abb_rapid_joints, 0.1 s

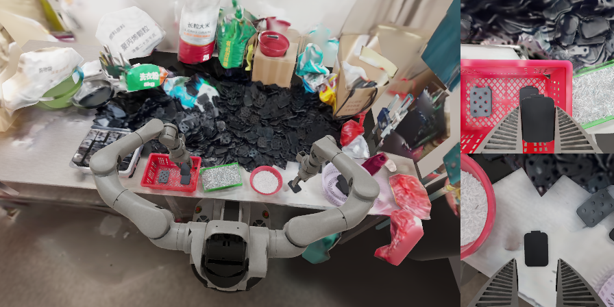R joints 16 -70 -112 -98 80 -74 13, 454 -379 73, 2 6 -100, 50 -87 -4, 67. L joints -27 65 123 -100 -158 54 54, 475 272 140, 8 -7 -99, -3 -100 6, 53. Camera -196 -19 1346, 54 3 -84, 7 -100 1
T_ROB_R: MoveAbsJ [15.6,-70.1,-112.4,-97.6,80.3,-73.7,13.4], vmax, fine, tool0;
T_ROB_R: g_MoveTo 66.9;
T_ROB_L: MoveAbsJ [-27.4,64.6,123.0,-100.1,-157.7,53.8,54.1], vmax, fine, tool0;
T_ROB_L: g_MoveTo 53.3;

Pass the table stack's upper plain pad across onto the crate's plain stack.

T_ROB_R: MoveAbsJ [15.5,-66.7,-115.9,-97.6,84.6,-73.1,6.9], vmax, fine, tool0;
T_ROB_R: g_MoveTo 68.4;
T_ROB_L: MoveAbsJ [-28.2,65.1,123.8,-102.7,-156.7,51.0,57.3], vmax, fine, tool0;
T_ROB_L: g_MoveTo 49.8;
